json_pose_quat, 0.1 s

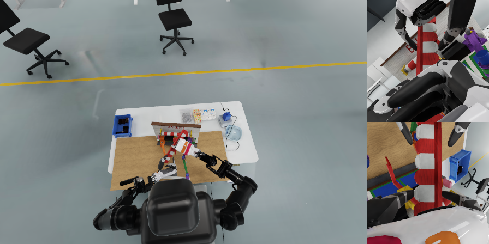R 393 21 284, 36 58 -73, 8 76 64, 39, tips -25 115 190, -27 173 197, -32 130 140, -50 131 137, -69 135 136. L 335 56 254, 99 -16 0, -12 -75 -65, 48, tips 26 114 192, 27 179 197, 33 132 138, 50 134 137, 68 137 134. Camera 8 -25 1314, 49 -1 -87, -2 -100 0
{"right": {"position": [0.393, 0.021, 0.284], "rotation": [0.158, 0.100, 0.925, 0.332], "gripper": 0.039, "thumb": [-0.025, 0.115, 0.190], "index": [-0.027, 0.173, 0.197], "middle": [-0.032, 0.130, 0.140], "ring": [-0.050, 0.131, 0.137], "little": [-0.069, 0.135, 0.136]}, "left": {"position": [0.335, 0.056, 0.254], "rotation": [0.193, -0.641, 0.296, -0.682], "gripper": 0.048, "thumb": [0.026, 0.114, 0.192], "index": [0.027, 0.179, 0.197], "middle": [0.033, 0.132, 0.138], "ring": [0.050, 0.134, 0.137], "little": [0.068, 0.137, 0.134]}}

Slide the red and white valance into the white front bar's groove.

{"right": {"position": [0.393, 0.022, 0.284], "rotation": [0.157, 0.100, 0.925, 0.332], "gripper": 0.000}, "left": {"position": [0.342, 0.055, 0.254], "rotation": [0.195, -0.639, 0.297, -0.682], "gripper": 0.054, "index": [0.027, 0.178, 0.197]}}
